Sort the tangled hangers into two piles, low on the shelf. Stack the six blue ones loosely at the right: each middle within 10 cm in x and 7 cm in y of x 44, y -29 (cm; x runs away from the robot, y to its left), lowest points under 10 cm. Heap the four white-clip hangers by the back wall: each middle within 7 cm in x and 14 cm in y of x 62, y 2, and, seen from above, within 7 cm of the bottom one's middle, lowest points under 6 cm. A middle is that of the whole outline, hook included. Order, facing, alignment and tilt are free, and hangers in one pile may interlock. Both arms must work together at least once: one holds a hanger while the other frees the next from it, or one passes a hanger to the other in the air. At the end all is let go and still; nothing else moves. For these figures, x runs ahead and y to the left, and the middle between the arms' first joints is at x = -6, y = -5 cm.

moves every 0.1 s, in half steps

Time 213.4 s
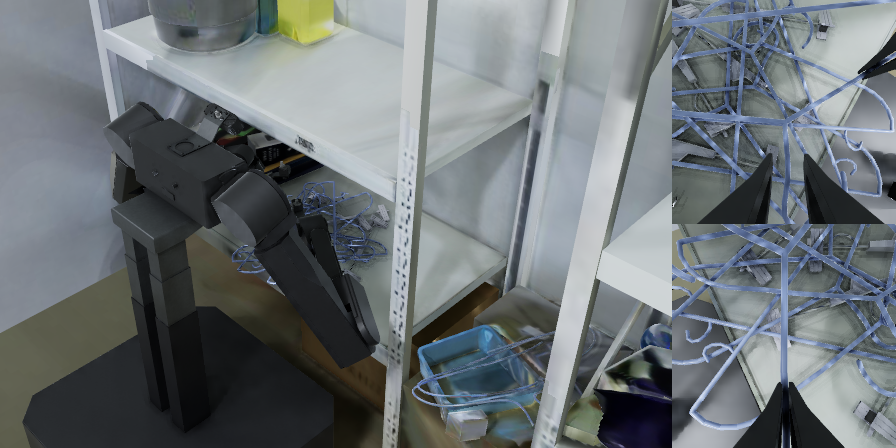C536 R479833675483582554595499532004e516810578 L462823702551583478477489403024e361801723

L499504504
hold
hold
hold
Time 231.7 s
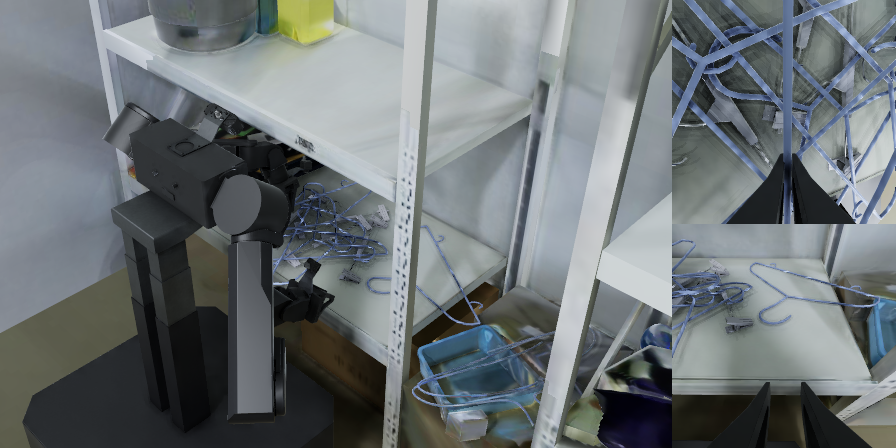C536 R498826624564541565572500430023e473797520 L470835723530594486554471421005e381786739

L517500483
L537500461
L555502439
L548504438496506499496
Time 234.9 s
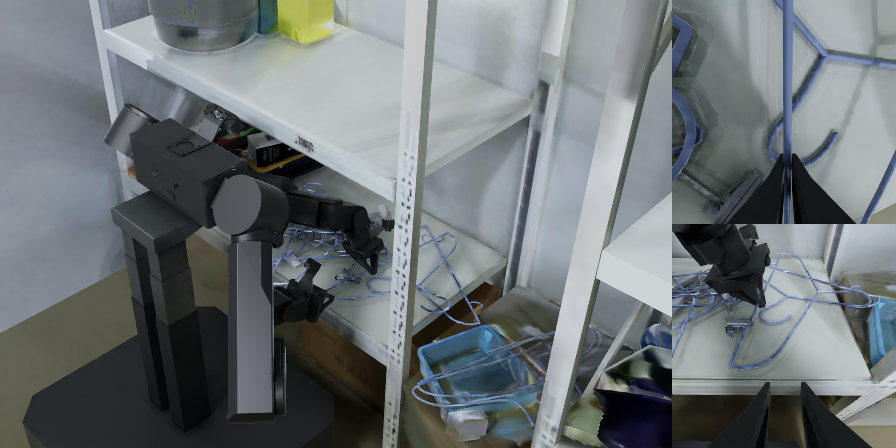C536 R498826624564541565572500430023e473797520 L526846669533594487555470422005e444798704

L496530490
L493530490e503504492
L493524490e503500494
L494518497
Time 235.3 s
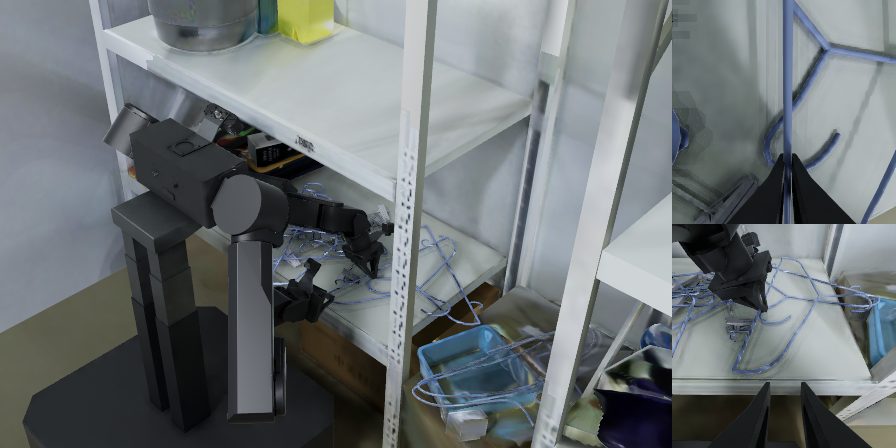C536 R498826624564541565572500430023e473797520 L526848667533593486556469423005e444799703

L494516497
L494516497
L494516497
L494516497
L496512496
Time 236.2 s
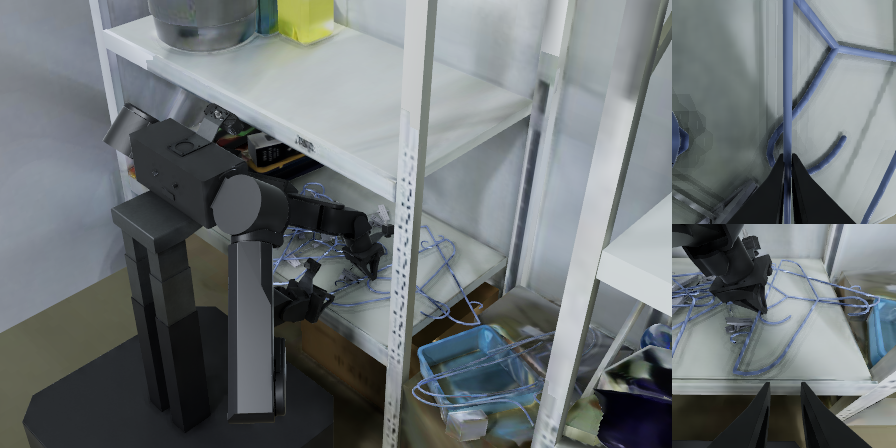C536 R498826624564541565572500430023e473797520 L526849668532594487556470423005e444798703

hold
hold
L500502500500500500520
L500502500500500500520
L499500499500500500516
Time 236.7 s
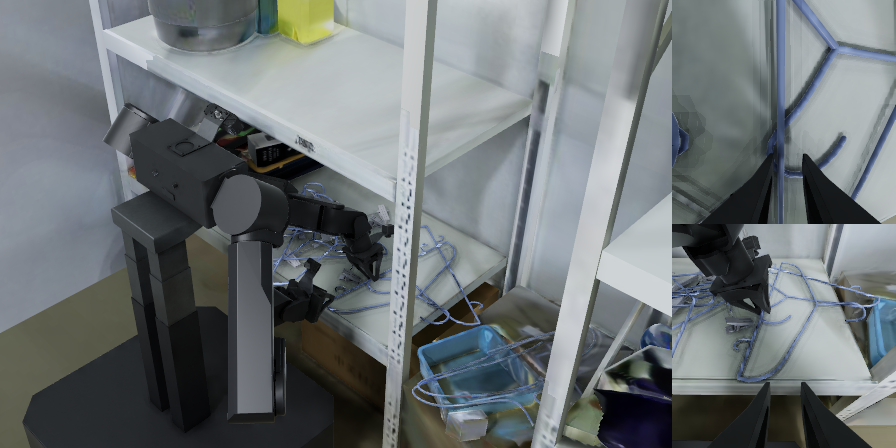C536 R498826624564541565572500430023e473797520 L526849668532594487556470423022e444798703

hold
hold
hold
hold
L499488501
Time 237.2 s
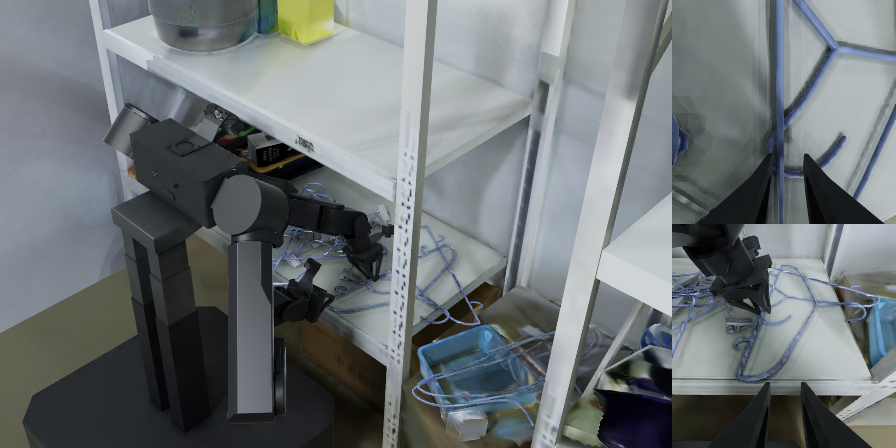C536 R498826624564541565572500430023e473797520 L526850668532594487556470423024e444798703

L497474503
L494440511
L497410514
L490404541504506490500
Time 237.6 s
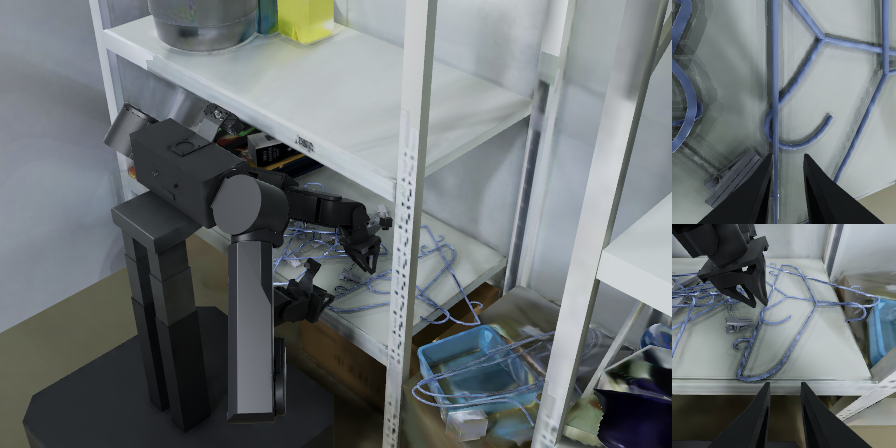C536 R498826624564541565572500430023e473797520 L523840668530594485557470423024e444795707

L471422556506508492500
L452462565506510494500
L452480562504512493500
L449486556503512494500
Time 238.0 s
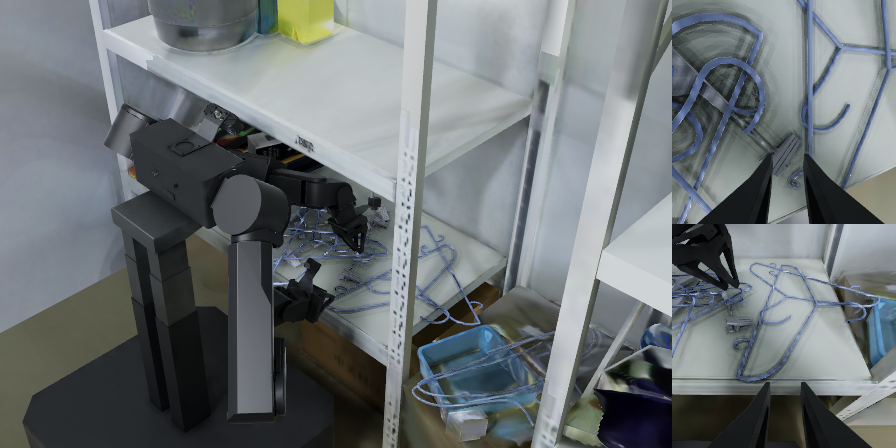C536 R498826624564541565572500430023e473797520 L515834679532594486551471419024e436791719

L466486539501506496500
L466488539501506496500
L460488545501510493500
L449488556501510493500
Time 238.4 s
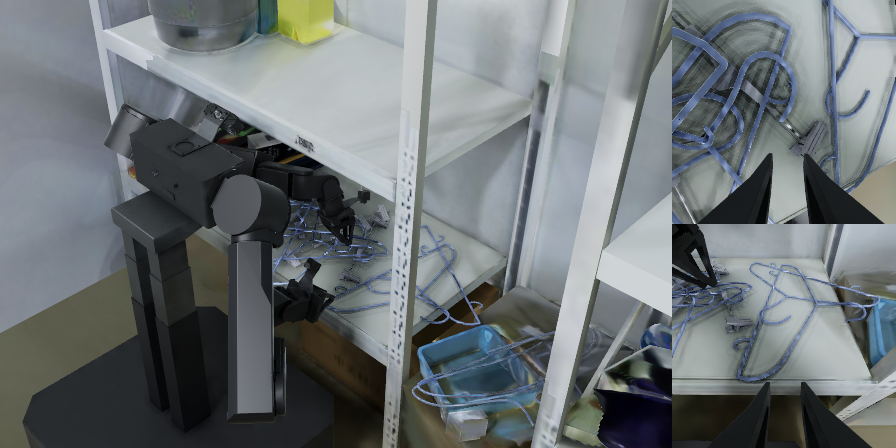C536 R498826624564541565572500430023e473797520 L507834687533593485544471415024e427790726

L459492555501504496500
L460492545501506496500
L457490539500510494500
L449488551500510494500
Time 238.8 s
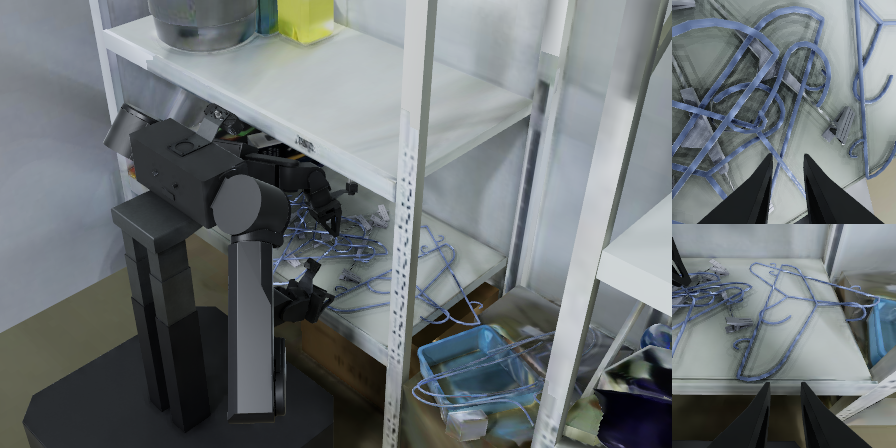C536 R498826624564541565572500430023e473797520 L499834696534593483538470412024e415789733

L457494551
L460492545501504496500e439498518
L459490541500510494500e433496515
L447492555503508494500
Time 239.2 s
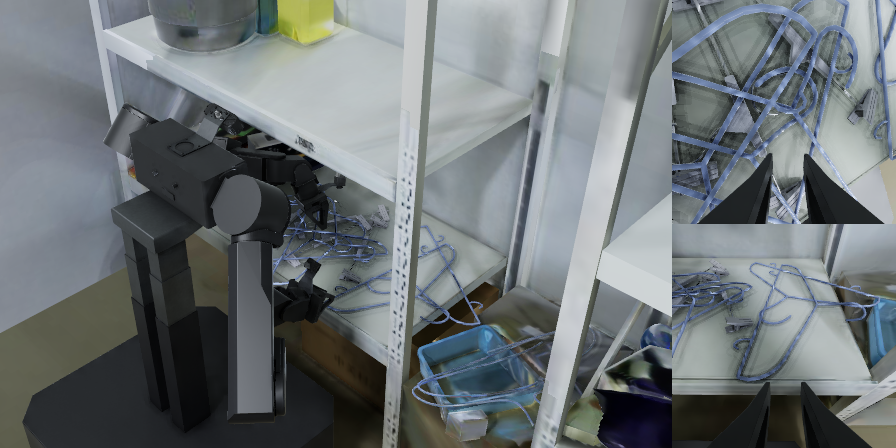C536 R498826624564541565572500430023e473797520 L491834704535592482531470410024e403787737

L457494556
L462490547501504496500
L462488538499510493500
L447492558503506494500
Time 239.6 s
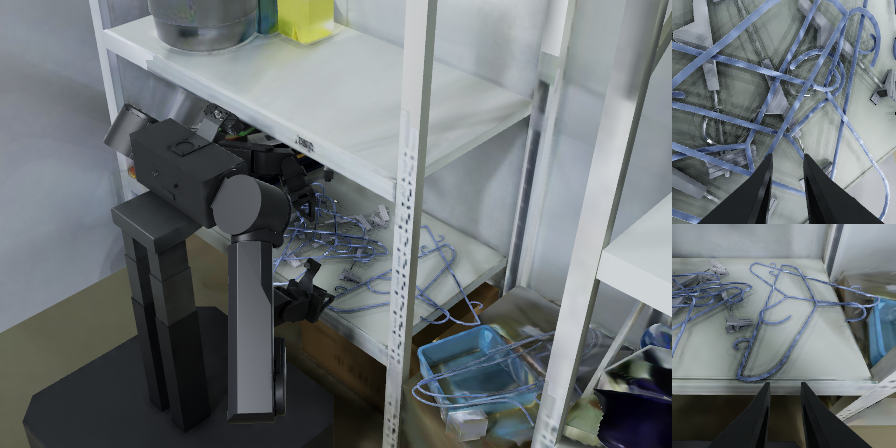C536 R498826624564541565572500430023e473797520 L483834713536591480525470408024e392784741

L453494558504502499500
L459494549503504497500
L463492548501508496500
L449496565503504497500e435482503
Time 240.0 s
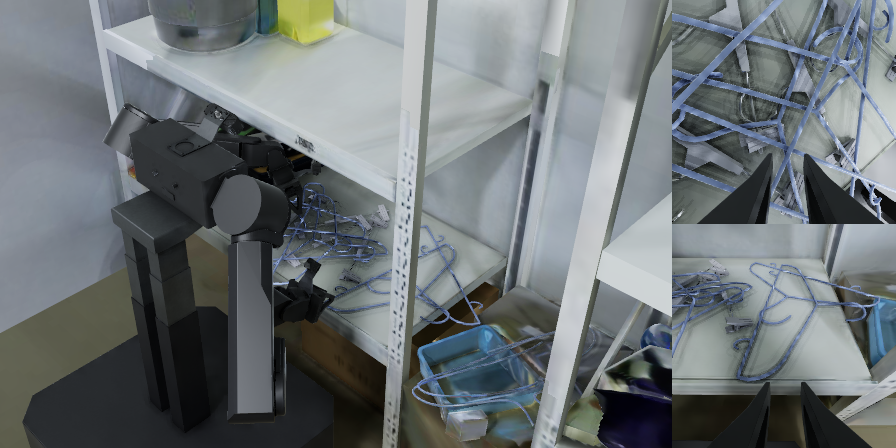C536 R498826624564541565572500430023e473797520 L475833720537590478517470406024e381779743

L456500566e446486500
L457504562503498500500
L454498559503508497500
L449498570503504497500
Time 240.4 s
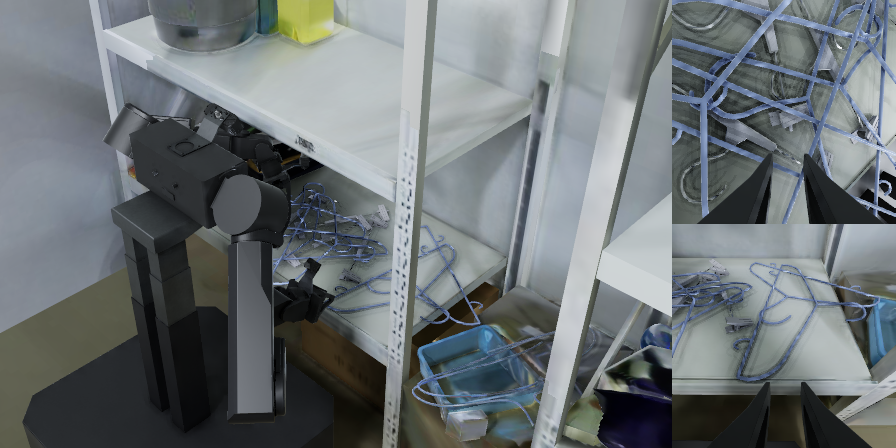C536 R498826624564541565572500430023e473797520 L466833729537590476510471405024e372776743

L453500569506496500500
L466506554503496500500
L473510538501502499500
L473512541501500499500
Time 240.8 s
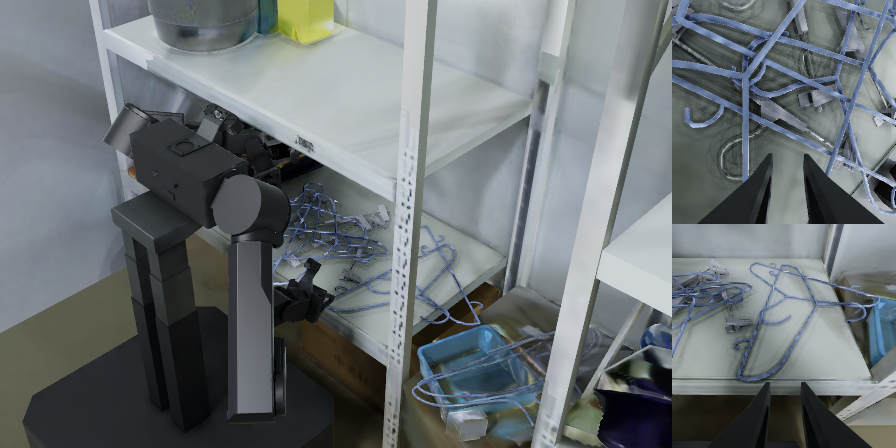C536 R498826624564541565572500430023e473797520 L460835736538589476507472404024e367773743

L474510539
L476508538
L481504530503498500500
L486506523
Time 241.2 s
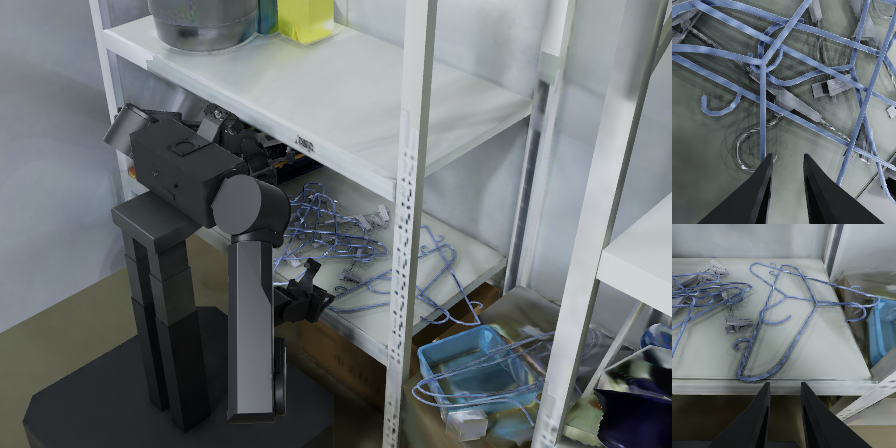C536 R498826624564541565572500430023e473797520 L458836740538589476506472404024e365772743

L487510521e492506494
L489514520e493510493
L493512516
L496506518
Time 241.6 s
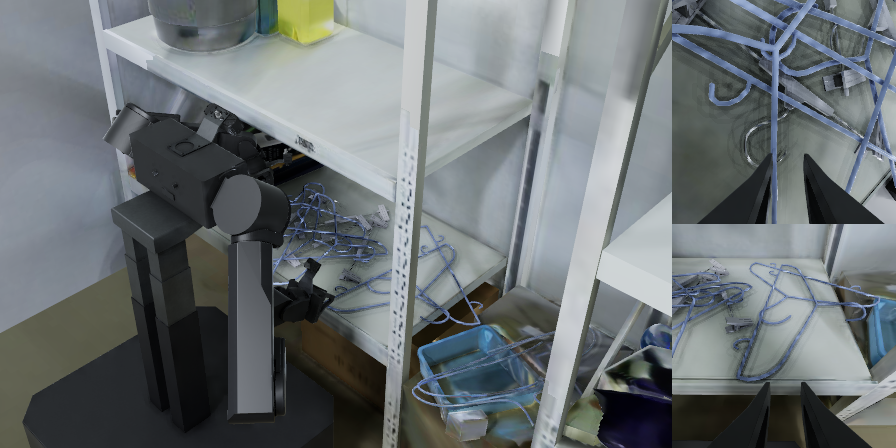C536 R498826624564541565572500430023e473797520 L455839741537590477507472404024e363773742

L497500514
L499498513
L500496511
L500496511
